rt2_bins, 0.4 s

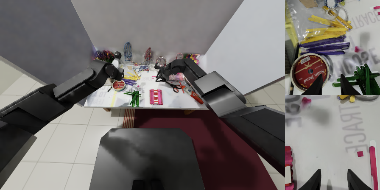R 642 -91 52, 11 56 -82, 98 -18 1, 33. L 581 158 153, 53 -23 -82, -38 -92 1, 23. Base. Camera 219 26 528, 51 0 -86, 0 -100 0

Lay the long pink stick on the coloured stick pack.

0 128 128 128 128 128 128 169 128 128 128 128 128 128 194 144 128 128
